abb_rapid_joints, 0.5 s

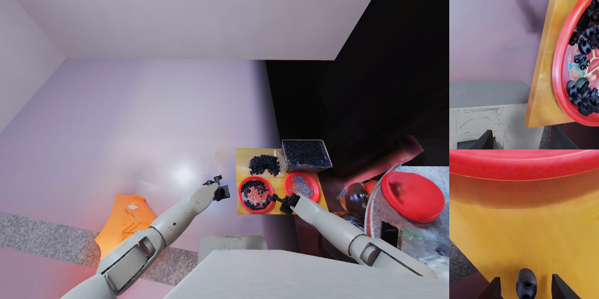R joints -7 -34 52 57 5 -31 29, 339 -320 30, 1 1 -100, 86 -50 0, 34. L joints 9 24 -50 -70 91 36 -29, 397 52 122, 7 -37 -93, 17 -91 38, 37. Torso joints -169. Base. Camera 161 59 1106, 49 0 -87, 0 -100 0
T_ROB_R: MoveAbsJ [-7.1,-34.3,51.6,57.4,5.0,-31.1,28.5], vmax, fine, tool0;
T_ROB_R: g_MoveTo 34.1;
T_ROB_L: MoveAbsJ [8.8,23.8,-50.0,-70.1,90.8,35.9,-29.5], vmax, fine, tool0;
T_ROB_L: g_MoveTo 37.5;
Set_torso [-169.0];
Set_base [0.0,0.0,0.0];

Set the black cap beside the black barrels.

T_ROB_R: MoveAbsJ [-4.1,-33.5,43.2,63.4,-2.1,-43.6,24.2], vmax, fine, tool0;
T_ROB_R: g_MoveTo 35.1;
T_ROB_L: g_MoveTo 38.5;
